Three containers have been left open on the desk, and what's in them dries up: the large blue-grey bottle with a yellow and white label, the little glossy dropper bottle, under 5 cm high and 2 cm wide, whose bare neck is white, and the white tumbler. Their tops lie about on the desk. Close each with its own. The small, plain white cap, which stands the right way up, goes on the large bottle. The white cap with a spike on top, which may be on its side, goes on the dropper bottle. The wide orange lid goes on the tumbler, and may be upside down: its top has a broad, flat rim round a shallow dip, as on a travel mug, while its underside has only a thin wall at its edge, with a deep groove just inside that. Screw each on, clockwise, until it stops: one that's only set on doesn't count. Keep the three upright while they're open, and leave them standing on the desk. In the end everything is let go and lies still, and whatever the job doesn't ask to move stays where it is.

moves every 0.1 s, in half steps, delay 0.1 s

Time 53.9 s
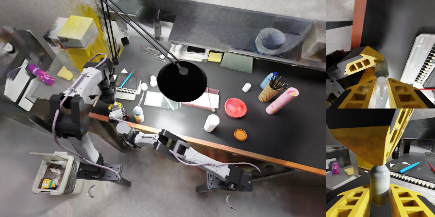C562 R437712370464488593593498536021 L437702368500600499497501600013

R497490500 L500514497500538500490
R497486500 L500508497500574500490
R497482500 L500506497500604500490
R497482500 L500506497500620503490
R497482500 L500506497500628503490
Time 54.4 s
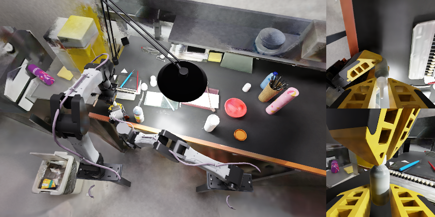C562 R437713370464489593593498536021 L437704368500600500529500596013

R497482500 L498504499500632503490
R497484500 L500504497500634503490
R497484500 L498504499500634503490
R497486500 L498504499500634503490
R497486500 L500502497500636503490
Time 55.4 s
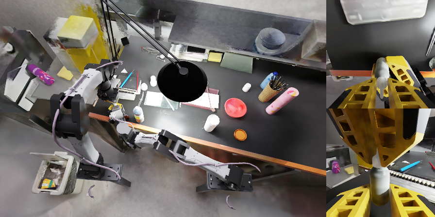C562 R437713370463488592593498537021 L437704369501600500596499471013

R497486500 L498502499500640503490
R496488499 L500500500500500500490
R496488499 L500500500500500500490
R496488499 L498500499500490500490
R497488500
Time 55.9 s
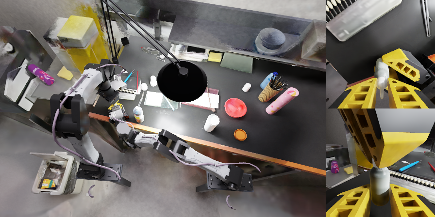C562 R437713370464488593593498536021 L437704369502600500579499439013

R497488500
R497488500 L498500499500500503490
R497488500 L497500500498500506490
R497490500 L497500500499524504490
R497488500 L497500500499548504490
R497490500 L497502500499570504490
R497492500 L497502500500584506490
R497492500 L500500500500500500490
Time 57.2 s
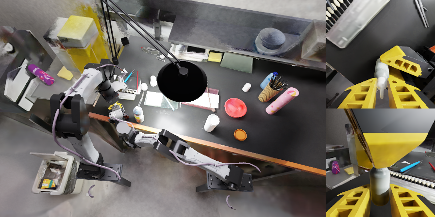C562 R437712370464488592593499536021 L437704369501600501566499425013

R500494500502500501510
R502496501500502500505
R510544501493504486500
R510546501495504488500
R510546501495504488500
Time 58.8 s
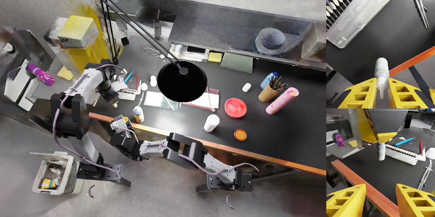C562 R450708342464526589592496539039 L437704369501600500566499425013

R659498447469538521500 L494506500
R666498464472540523500 L496506502
R668502474473540522500 L496506502
R668506477472538520500 L496508502
R667508478472536520500 L496510499
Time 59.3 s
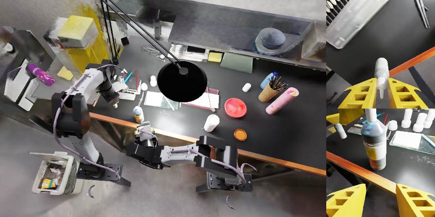C562 R483706330479546586598504521039 L438705369501600499567498426013

R666510477469534521500 L496510499
R666514480465534520500 L496512499
R664516475463534518500 L494512500
R661520476464534517500 L494512500
R660522474464534514500 L496512502
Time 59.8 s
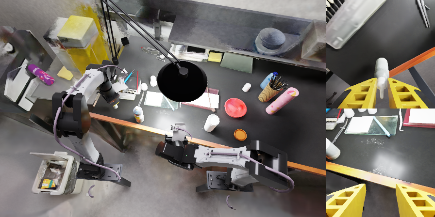C562 R520704324490564577599514501039 L438706368501600498567498426013

R661526476465534510500 L496512502
R660528477468536507500 L496512502
R660532480472540502500 L494512500
R660536480473544498500 L494512500
R661538486472550492500 L496512502
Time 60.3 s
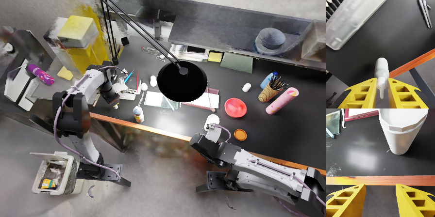C562 R556705319503578563594519471039 L438707368501600498567498426013

R659540490471554488500 L496514502
R655542510471556485500 L496514502
R652548526466556484500 L496514502502500504490
R632552537469544487500 L496516502
R613552540469534489500 L494518500
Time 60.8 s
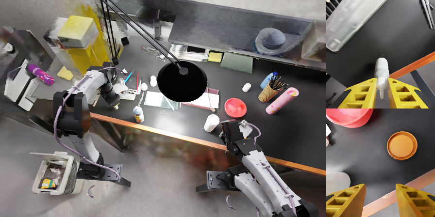C562 R590710323532584544569512428039 L438709369501600498567498426013

R572532533480518493500 L496522499
R543514527488508495500 L494528500
R520504517493502496500 L496526499
R514502512494502498500 L496522499
R509502511 L494512500
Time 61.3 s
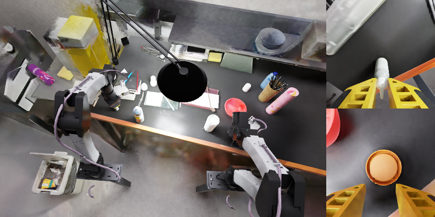C562 R601716327538587532560502420039 L437713369501600499567498426013

R511502509 L496508502
R509502511 L494506500
R511502509497504497500 L494506500
R509500508 L494506500
R507500504 L496504502
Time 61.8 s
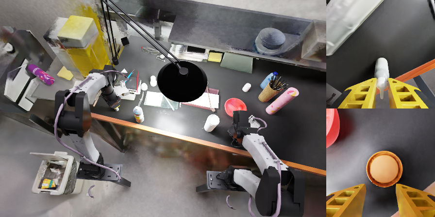C562 R602716328538587530560501420039 L437714368501600498567498426013

R506498502 L496504502
R504498501 L497504500
R504498501
hold
hold
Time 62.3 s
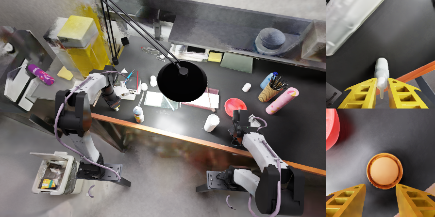C562 R602716328539587530559501420039 L437714369500600499567499426013

hold
hold
hold
L500500500500500500514
L500500500500500500513
L500500500500500500510
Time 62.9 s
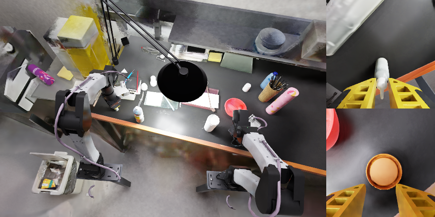C562 R603716328540587530559500419039 L437715369500600499567499426019

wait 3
L502490501
L502480501
L506454505503500497509
L512430513508498497509
R501502498500500500520 L545408539523492491506
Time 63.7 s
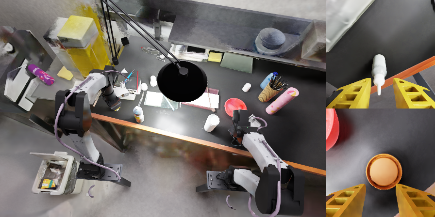C562 R603716328540587530559500419039 L437713367499600496567498426030

R501502498500500500520 L573392556534488485500
R503504497498500499529 L604378569547482477500
R501506496497500500521 L620370572552476471500
R502506494497500500517 L630370573553472466500
R502504494498500499508 L630368573553470464500
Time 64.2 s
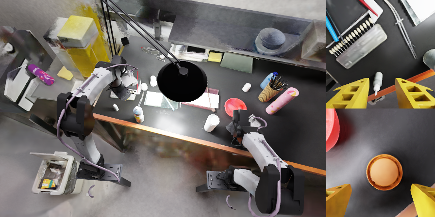C562 R603716328540587530559501419080 L454699378506598517571508430034

R501504496 L622370566548468462500
R501504496 L615370563547468461500
R501504496 L584390549537472469500
R500504494 L558412537528476477500
R500504494 L524440524517482486500
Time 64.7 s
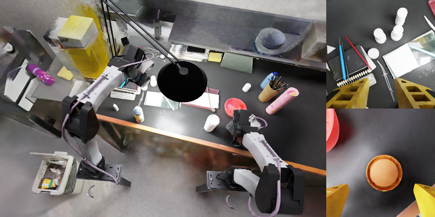C562 R603716329540587530559501419086 L479682390521587545581511443034

R500504494 L507454517512488492500
R500504494 L498466511508492494500
R500506494 L499466510508496497500
R500504494 L499466510508496497500
R498504496 L501466511508496497500
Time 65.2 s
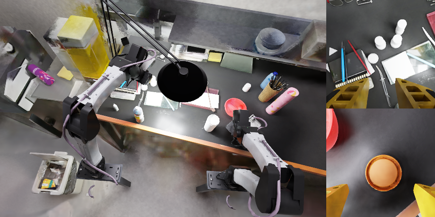C562 R603716328540587529559500419086 L480679392521584549584510447034

L499474507505498497500
L500484503
L497490500
L497492500
L498494499
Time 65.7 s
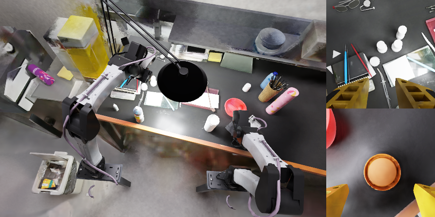C562 R603717328540587529559500419086 L481676393522583552585510448034

L498496499
hold
hold
hold
L501496498
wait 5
R505508504
R509518505
R512528505
R514536499493500502500
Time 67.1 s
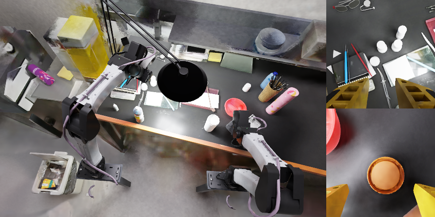C562 R604717330541586532559502419086 L481676393522583552585510448034

R513534498493500502500
R510530498495498503500
R504526498493498505500
R503524497495498506500
R503524500495500506500
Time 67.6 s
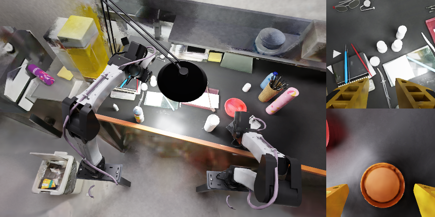C562 R606722330542585531559500419086 L481676393522583552585510448034

R503524500496500505500
R500524500495500506500
R498518496496500507500
R497514497498500506500
R497510497498500506500
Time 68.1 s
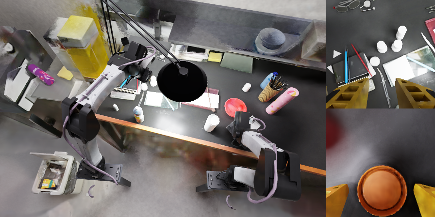C562 R607724331542586530559500419086 L481675393522583552585510448034

R497510497498498506500
R497510497498498506500
R497510497498500506500
R496508499
R497504500
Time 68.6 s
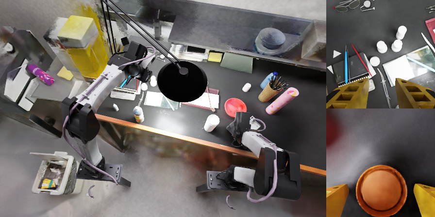C562 R607725330541586530559500419086 L481675393522583552585510448034

hold
hold
hold
hold
R502498501500500500468
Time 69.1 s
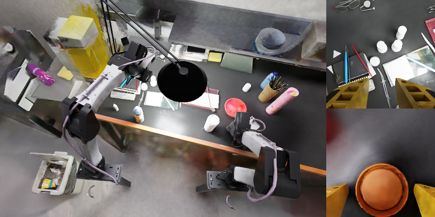C562 R607726330539587529559500420086 L481675393522583552585510448034

R502498501500500500468
R500498503500500500485
R499498502500500500491
R499498502500500500491
R500498503501500498492
R500490503
R499482502
R489470491501496498490
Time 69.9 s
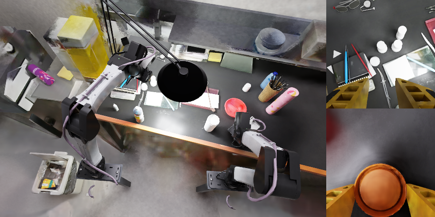C562 R607726330539587528559500419063 L481675393522583552585510448034

R480460483504492498490
R476468482508490499490
R473486482507490498490
R473506474501490498490
R477516469498492499490
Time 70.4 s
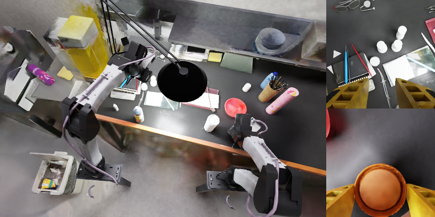C562 R604720326538587531563501422063 L481675393522583552585510448034

R483512474
R489514480
R493516483
R496520486500498497490
R497516492
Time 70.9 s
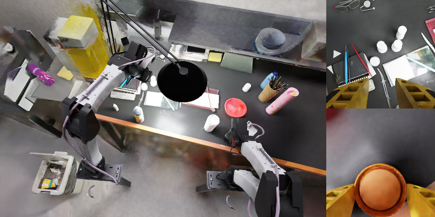C562 R601723323536587532565501424063 L481675393522583552585510448034

R497514492
R498514493
R500512494
R498510493
R498508493
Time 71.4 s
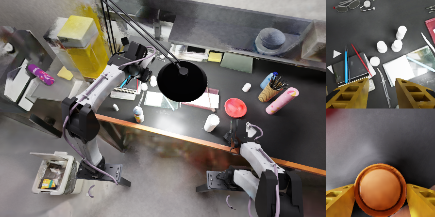C562 R601725322536587533565501424063 L481675393522583552585510448034

R500506494
R501508493
R501506493
R501506493
hold
hold
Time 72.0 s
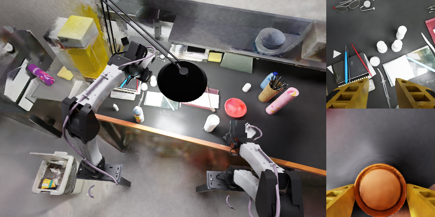C562 R600726322537587532566500425063 L481675393522583552585510448034

hold
hold
hold
R500498500500500500514
R499498502500500500513
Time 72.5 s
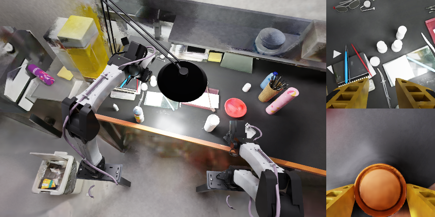C562 R601726321538587532566500425064 L481675393522583552585510448034

R499500502500500500508
hold
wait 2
R497490497
R492482493
R487458491500502503509 L499494492
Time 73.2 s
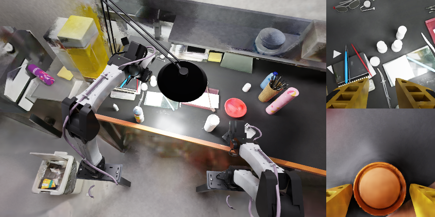C562 R600726320537587531566499425075 L481675393522583552585510448034

R484438497505504504509 L497488485498502499500
R488416514512510510506 L495460448494506495505
R493408523515514516500 L497436415491510492505
R499406523516518524500 L519414387491512487506
R501408520515522532500 L545406372490514481505
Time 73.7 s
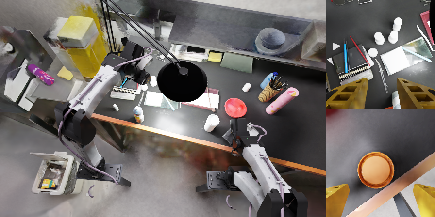C562 R598714317535589528563499423084 L478669383522585547584507446039

R501408517517520533500 L580420371491512479507
R497408516517518533500 L599436377490508478505
R495410515518516531500 L618462382490504481506
R495412515518514531500 L622478389493500483505
R494420513518512531500 L627496396496496486507
